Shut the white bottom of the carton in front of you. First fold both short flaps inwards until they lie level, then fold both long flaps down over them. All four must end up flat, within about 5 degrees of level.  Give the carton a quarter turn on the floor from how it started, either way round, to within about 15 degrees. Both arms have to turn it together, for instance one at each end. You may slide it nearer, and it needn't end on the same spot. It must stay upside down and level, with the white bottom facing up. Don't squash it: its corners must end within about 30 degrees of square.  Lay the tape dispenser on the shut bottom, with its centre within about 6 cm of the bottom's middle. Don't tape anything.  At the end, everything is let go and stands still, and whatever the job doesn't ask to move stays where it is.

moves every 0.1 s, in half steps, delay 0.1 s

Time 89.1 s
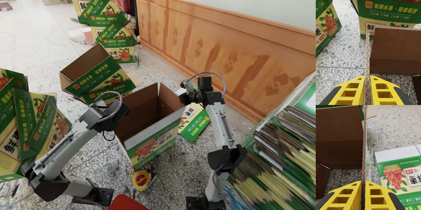C548 R533635386448561560579508561005 L428639352456562565578492562005

R496516483493504498497 L502504506494506499496
R503512466493510498497 L502500512494512499496
R510508453492518499497 L503496516494518499496
R519508432488526502497 L504496523494528499496
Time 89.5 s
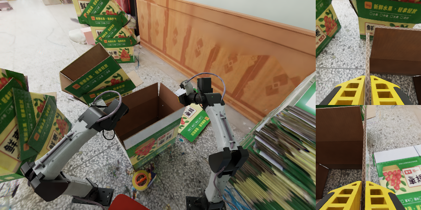C548 R533635384449560562580506559005 L427639354456562565579492561005

R526506421487532503497 L506494526496534498496
R527506410487538506497 L509494526496540498496
R527506407488542507497 L515496527495544497496
R522504430490534506497 L517496517495536497496
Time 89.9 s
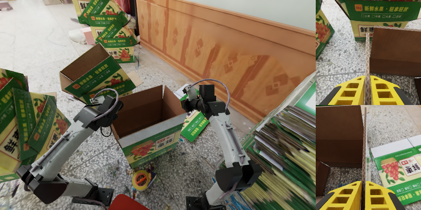C548 R536635373458561567587507548005 L426639360465562570587494550005

R522504430489536509497 L521496519496538495496
R525506424491540510497 L525496524498542494496
R523504431492536509497 L528498518498538494496
R525504427493538511497 L535496517496540495496
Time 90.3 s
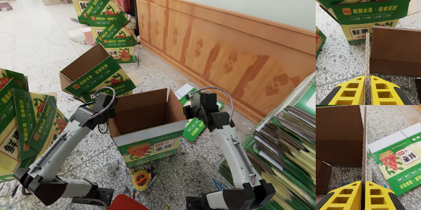C548 R537634362467562571593510535005 L426639366475563573593495536005

R528504424493542511497 L540496524498544494496
R525504433493538511497 L541498521498540494496
R530504430495542512497 L550500526496542495496
R532504426496544514497 L557498534498546494496
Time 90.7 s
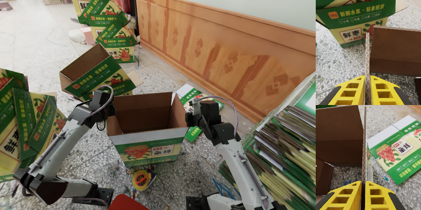C548 R539634351475562574597513521005 L428639370486564576597494523005

R531504435496540514497 L554498528498540494496
R536504431497542515497 L565498531498544494496
R537504425498546517497 L573498538498546494496
R534504438499540514497 L567498533498542494496
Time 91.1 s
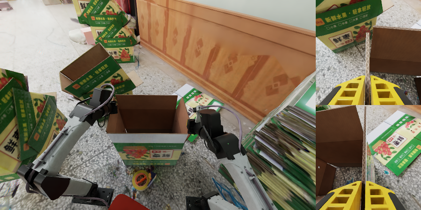C548 R541635340484562577598518506005 L433639376498564577600495507005

R536504434500542518497 L574498532496544493496
R533504431501544520497 L581498534496546495496
R533504439501540517497 L576500528498542494496
R531504443503540516497 L576500523498540494496
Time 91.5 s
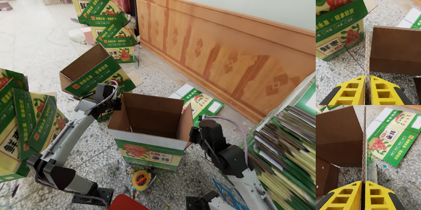C548 R543635330493561579596525490005 L441639383511564576599494491005

R526504450503538513497 L573500519498540494496
R526504450504538515497 L573500522496538495496
R525502461505534512497 L564500514497534497496
R524502470505530512497 L556500508497530497496
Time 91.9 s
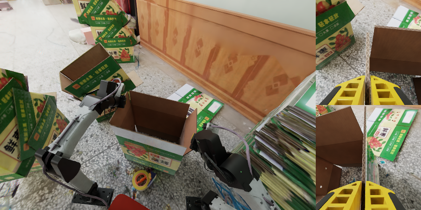C548 R544635321500561579593529477005 L447639387521565573597493478005

R522502474505526509497 L551502505497526497496
R522502476504524507497 L549502503497524497496
R522502476505524506497 L548502502497522497496
R522500479505522506497 L545504501499522498496
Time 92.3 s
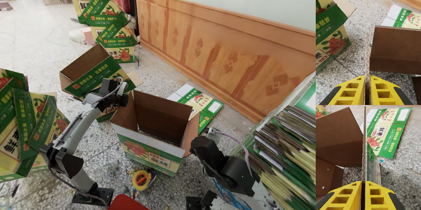C548 R544636318504560580590532471005 L451639390527565572595492471005

R523500484505520506497 L543506498499520498496
R523502486505520506497 L540510498499518498496
R521504491504516505497 L537512498499516498496
R520504493505514503497 L534514497497514500496
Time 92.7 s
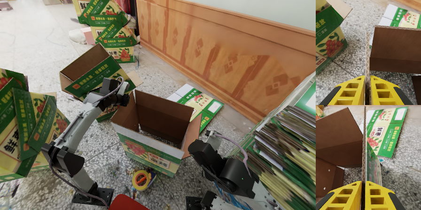C548 R544636315507560580588534467005 L453639390530564570594492467005

R522506495504512502497 L531514497497512500496
R520506496503512500497 L531514497497512500496
R519504497502512499497 L531514497497510500496
R519502497502510499497 L529512497497510500496
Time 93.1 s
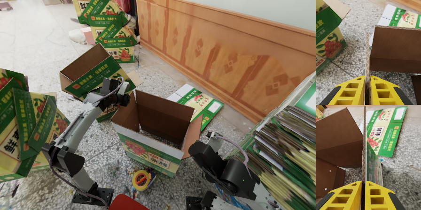C548 R545636315507559580587536466005 L453639390531564570594492466005

R519502497502510499497 L529512497497510500496
R517500499502510499497 L526512497497510500496
R514500498502508499497 L523512496496508498496
R510498499502506499497 L522512498496506498496
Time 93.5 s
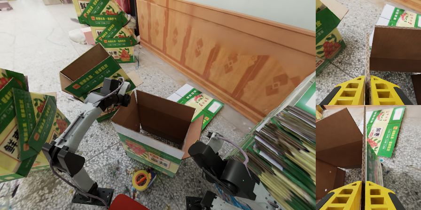C548 R546637315508559580586537464005 L455639390533564570593492464005

R506498501 L516512500497504500496
R504498502 L513512500
R504498502 L513512500
R504498502 L511512501
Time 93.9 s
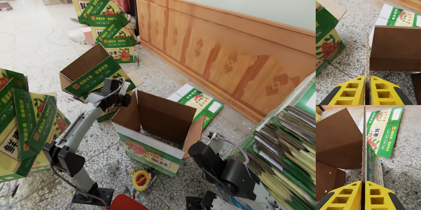C548 R546637315509559580585537463005 L456639390534564569592492463005

R504498502 L511512501
L510512499
L510512499
L510512499
L510512499
L510512499
L510512499
L510512499
L508512501
L507512499
R500500500 L506510501
L501506502
R498500501 L498504501498500501496
R497500500 L497500503
R497502500500500500520 L496500501500500500519
R497500500500500500520 L497500503500500500519
R493500501500498503514 L496500501500498500513
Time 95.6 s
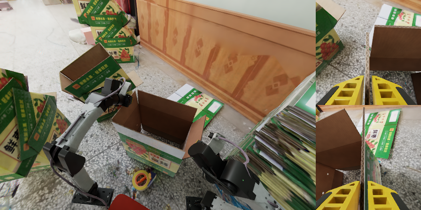C548 R548637315513558580586535461016 L457640390534564569592492462015

R484504500496494508500 L493488498
R483506498496494508500 L492480496
R483506498496494508500 L492480496
R488492492498494507500 L490464491506498498500
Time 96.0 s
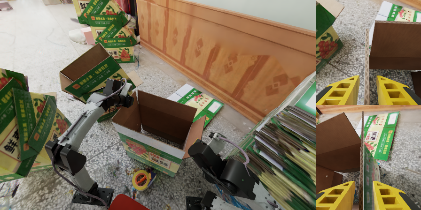C548 R548636315514557581585534461023 L457642391534566567592491462022

R494476487500496503500 L487450485509498498500
R503456482 L483428480512500495500
R507434481508498506500 L481406477518500493500
R518434485508496506489 L473396481521502491492
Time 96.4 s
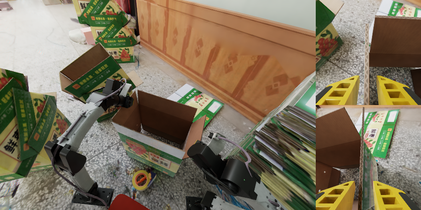C548 R548635313513560579587531462023 L456642389534567566592491462022

R528444487504492505489 L465398483519506492492
R534468490494486499482 L461424491513510494481
R534488490486478496488 L463448497510516497485
R522508492482468497500 L470478502504520499500
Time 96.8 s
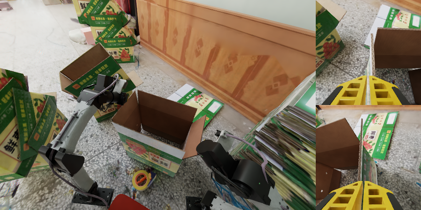C548 R553630312513561578587531462001 L451633387537564567591490460001

R509522495481460495500 L474500506500522500500
R495546504476452494500 L483522511497524500500
R482570513470446492500 L489538515494526502500
R468572524471442493500 L501546510493526504500
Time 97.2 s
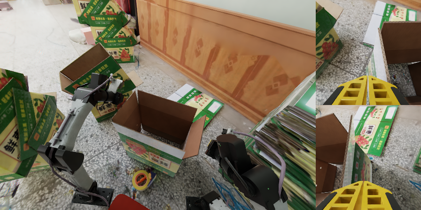C548 R560633313508568573590526466000 L447636388543566562587489452000

R457566533475442498500 L508552506491526505500
R435544541480450498500 L529542494493522504500
R422522544484458500500 L547534484494516502500
R415496545492468499500 L562520477497512503500
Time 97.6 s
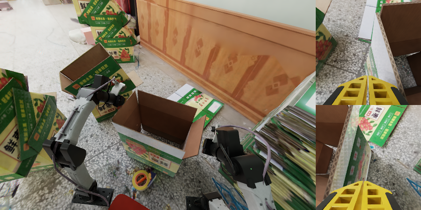C548 R556644318495579561597519482000 L449644389547570553582488444000

R415474545500474500500 L572510474500512503500
R427460540506482501500 L559500477503506503500
R434460542508486501500 L550502482504502505500
R433468548507484499500 L549504480504502507500
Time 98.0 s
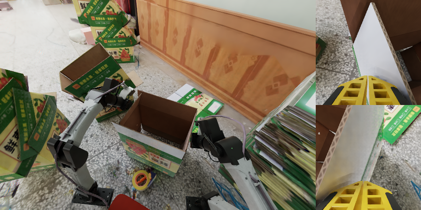C548 R543645325489583554599515497000 L461647384551572547576487437000

R438478547506484498500 L544502481505502506500
R438490547506482498500 L544508481505502506500
R435496547507480496500 L543518483505502506500
R445494538507482496500 L533512486504500505500
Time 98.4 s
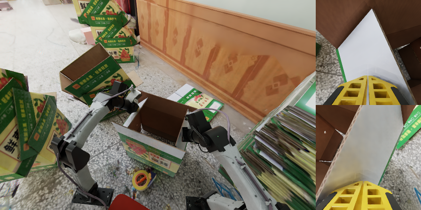C548 R534647333486584552599513505000 L470651381551574545574490433000

R446504535506482495500 L530516486504500505500
R447510536507480496500 L529520488505500503500
R458504527506484498500 L519516489505500503500
R464514519503486497500 L515514487
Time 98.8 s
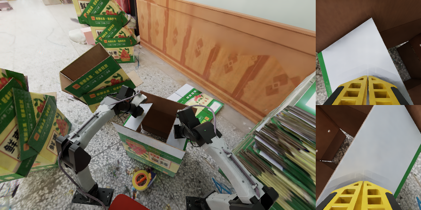C548 R526651339484584552599510514000 L476657378550575542571492430000

R464518517503486497500 L512510493507498502500
R471518512502488499500 L509502492507498502500
R475532505497490497500 L508498494506498501500
R477532504499492498500 L505496496507496499500
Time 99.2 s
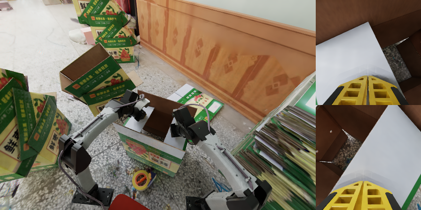C548 R523653342483583552598509518000 L479663377550577541570493429000

R477530504499492498500 L503498495507496499500
R482528500499492498500 L502496496507496499500
R483524498499494498500 L500490497507496499500
R485522497499494498500 L500486497507496499500
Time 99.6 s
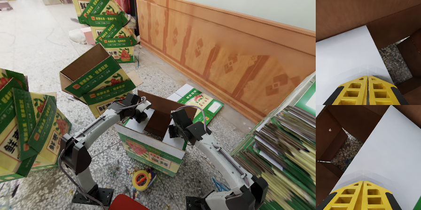C548 R521658343483584552598508520000 L481667377549577541570493429000

R485516497 L500484497509496498500
R485518497 L500484497509496498500
R483520498 L497486497506496498500
R486516499 L499480498506496498500
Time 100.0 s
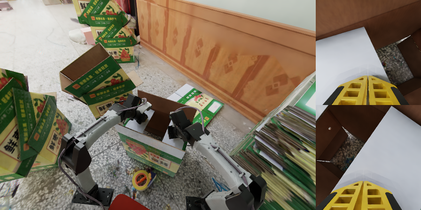C548 R520660344482584552598508520000 L481669376549577541570493429000

R490512498 L497476500507496496500
R490506498 L497474500509496498500
R492504496 L497474500509496498500
R490504498 L497472500507496496500
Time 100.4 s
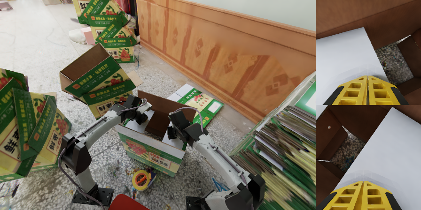C548 R520661344482584552598508521000 L481670376549577541570493429000

R490504498 L497472500507496496500
R493504498 L497476500506496498500
R496504498 L499484498
L500496500
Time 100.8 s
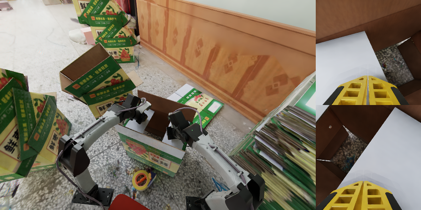C548 R519662343482584551597508522000 L481667376549575544571494430000

hold
hold
hold
L501492502503500497500
R502504499 L503484503506500498500
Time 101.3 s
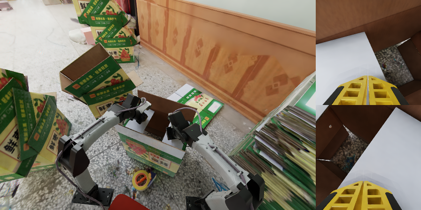C548 R518662343482584551597508522000 L481666376549575544571495430000

R502506499497500500500 L499468498509500495500
R502508496 L495454494510500494500
R500504497496500498500 L486436480510500494500
R502504496 L479426468509500495500
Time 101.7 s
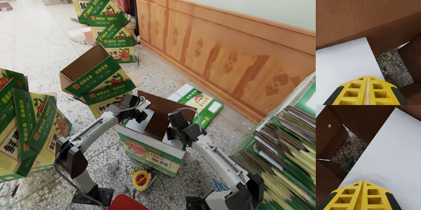C548 R518663343482584551597507522000 L481661376551572548571496430000

L478440471505500496500
R502496499 L477436470506500495500
R502496499 L473434468505500496500
R502496499 L471422462505498496500
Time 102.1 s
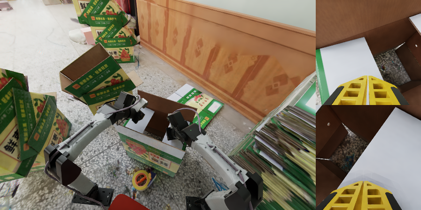C548 R519664343483585550597507522000 L477653370552570549571497430000

R500494500 L471410459509498495500
R500494500 L470408457510498494500
R498494501 L467414457509498495500
R498492501 L466426456508498494500
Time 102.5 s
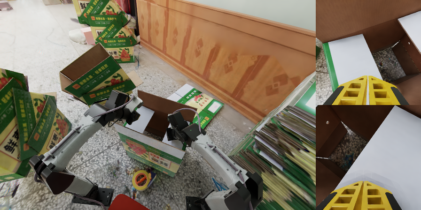C548 R519664343483585549597507522000 L472642361552569550571497430000

R498492501 L470440457506500495500
R500492503 L472452461
R498492504 L474460469
R497492503 L483470483
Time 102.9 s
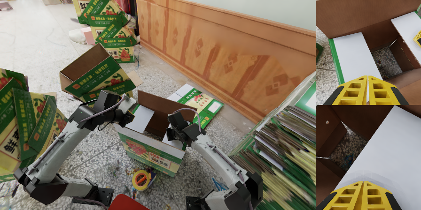C548 R519664343483586549597507522000 L468634353553568551571497430000

R498494501 L486474486
L487478487
L487478487
L487476487
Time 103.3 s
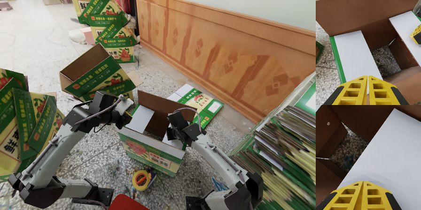C548 R519663343483585550597507522000 L466632350553568551571497430000

L488478489
L488478489
L488478489
L489480493
